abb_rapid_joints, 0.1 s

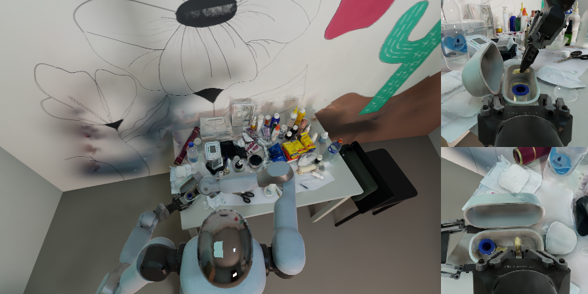R joints 13 83 -83 92 127 -25 50, 437 141 55, 31 25 -92, 64 -77 0, 9. L joints 94 -51 -28 -96 -22 -4 36, 406 183 24, 63 -69 -37, -74 -67 0, 61. Camera -101 19 1410, 53 -1 -85, 0 -100 1
T_ROB_R: MoveAbsJ [13.3,83.2,-82.6,92.4,126.6,-24.7,49.6], vmax, fine, tool0;
T_ROB_R: g_MoveTo 9.2;
T_ROB_L: MoveAbsJ [93.6,-51.2,-27.7,-95.7,-21.8,-4.3,36.2], vmax, fine, tool0;
T_ROB_L: g_MoveTo 60.5;

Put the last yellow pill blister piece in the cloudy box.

T_ROB_R: MoveAbsJ [12.3,84.6,-83.6,90.3,125.1,-25.8,47.5], vmax, fine, tool0;
T_ROB_R: g_MoveTo 2.9;
T_ROB_L: g_MoveTo 45.1;
